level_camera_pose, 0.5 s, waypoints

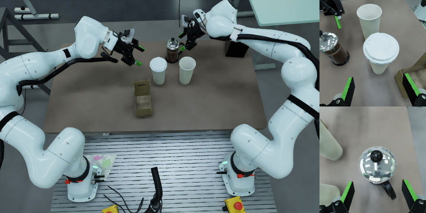R 101 992 869, -67 74 -2, -3 0 100, 89. L -103 936 730, 79 60 -11, -13 -1 -99, 89. Camera 1124, -1 90 43, 100 1 0
R525748467433574498497500600089 L474734433579560489487499401089

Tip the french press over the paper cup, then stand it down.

R526747467433574498497501600089 L474733430580559486483500402089
